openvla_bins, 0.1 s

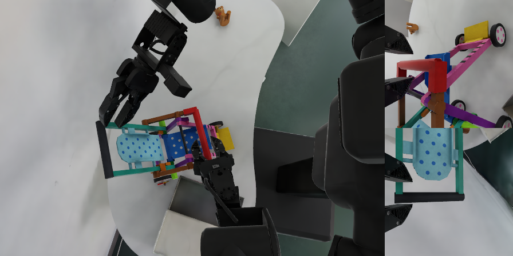R -198 -17 612, -56 76 33, -56 -6 -82, 37. L 35 44 717, -17 -49 85, -97 24 -5, 39. Camera 963, 0 -24 -97

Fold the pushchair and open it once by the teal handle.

128 128 128 128 128 128 86 128 128 128 128 128 128 91
